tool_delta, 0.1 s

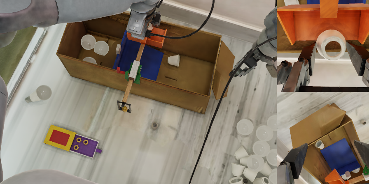R 291 881 357, -19 98 4, -66 -10 -75, 75. L 29 972 547, 8 97 25, -96 0 29, 46. Camera 1211, 0 95 30, 100 0 0

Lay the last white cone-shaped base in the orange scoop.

R500500500500500500501 L513501518500500500494
